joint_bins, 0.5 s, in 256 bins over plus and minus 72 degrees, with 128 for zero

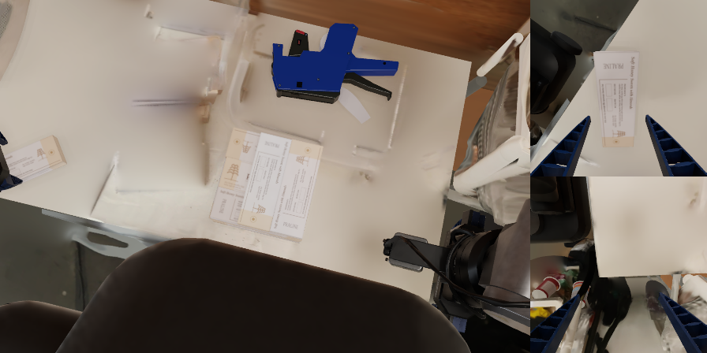R joints -69 -84 98 -133 120 -57 76, 218 -270 118, 0 0 -100, 100 0 0, 99. L joints -49 91 -96 -102 -100 -31 112, 223 443 50, 0 1 -100, 77 63 1, 69. Camera 142 -15 915, 18 5 -98, 25 -97 0

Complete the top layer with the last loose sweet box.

128 128 128 128 128 128 128 251 132 120 127 137 128 133 130 99
